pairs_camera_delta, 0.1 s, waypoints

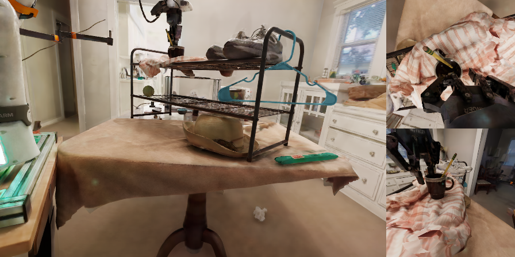R -96 -406 998, -2 98 18, -46 -17 87, 40. Camera 247, 6 -97 -23

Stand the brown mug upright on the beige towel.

position x=+1 y=+10 z=+2 rotation rx=+2.4 ry=+0.1 rz=-0.7 grip=-1
